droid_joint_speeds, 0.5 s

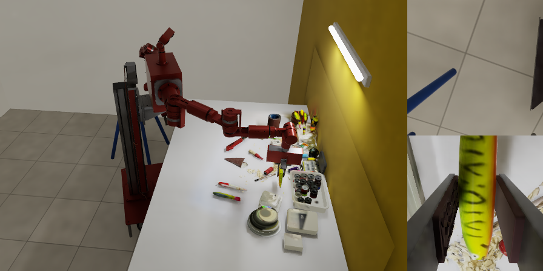R joints -4 39 10 -34 89 91 97, 532 -645 83, 4 10 -99, -91 41 0, 22. L joints -52 -18 166 -121 44 55 -114, 103 479 -217, 18 0 -98, 0 -100 0, 94. Torso joints 550. Base. Head -24 39. Camera -169 -1891 1259, 19 80 -56, 97 -24 0

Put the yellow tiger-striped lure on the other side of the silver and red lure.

[0.02, -0.03, -0.02, -0.07, 0.01, 0.01, -0.02, 0.92, 0.00, 0.00, 0.00, 0.00, 0.00, 0.00, 0.00, 0.00, 0.000, 0.000, 0.000, 0.000, 0.00, 0.00]
